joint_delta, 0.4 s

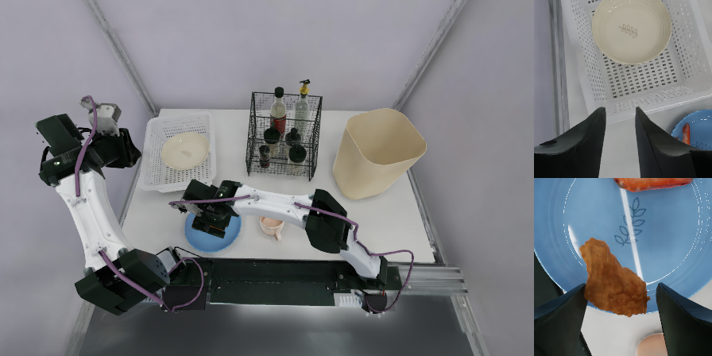R joints 72 131 115 -51 -4 -6, 150 181 73, 7 39 -92, 98 -20 0, 62. L joints 35 66 75 -50 33 25, 286 410 290, 83 -7 -56, -8 -100 0, 26. Camera -123 10 837, 51 2 -86, 2 -100 -1

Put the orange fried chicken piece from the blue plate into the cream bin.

R413219284517608644459
